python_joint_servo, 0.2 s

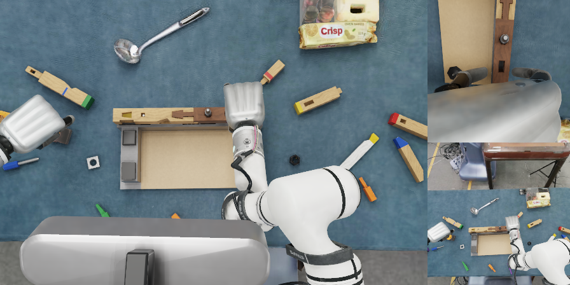R joints 105 -85 -9 -102 23 67 -29, 449 -81 143, 0 19 -98, 100 8 1, 39, tips 3 96 121, -9 130 148, -17 78 93, -35 75 87, -51 83 81. L joints -43 -51 4 -84 112 55 -11, 394 288 188, -1 -20 -98, 67 -73 14, 0, tips -4 93 108, 18 101 142, 18 80 75, 34 84 73, 51 87 68. Camera 226 -42 1136, 15 0 -99, 0 -100 0
right.servo_j([1.824, -1.483, -0.151, -1.788, 0.394, 1.171, -0.503])
right.gripper.move(0.039)
right.move_thumb(0.003, 0.096, 0.121)
right.move_index(-0.009, 0.130, 0.148)
right.move_middle(-0.017, 0.078, 0.093)
right.move_ring(-0.035, 0.075, 0.087)
right.move_little(-0.051, 0.083, 0.081)
left.servo_j([-0.753, -0.893, 0.073, -1.460, 1.952, 0.962, -0.188])
left.gripper.move(0.000)
left.move_thumb(-0.004, 0.093, 0.108)
left.move_index(0.018, 0.101, 0.142)
left.move_middle(0.018, 0.080, 0.075)
left.move_ring(0.034, 0.084, 0.073)
left.move_little(0.051, 0.087, 0.068)

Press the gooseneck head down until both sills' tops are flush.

right.servo_j([1.732, -1.366, -0.226, -1.929, 0.168, 1.195, -0.443])
right.gripper.move(0.046)
right.move_index(-0.009, 0.129, 0.148)
left.servo_j([-0.813, -0.931, 0.038, -1.511, 1.904, 0.863, -0.115])
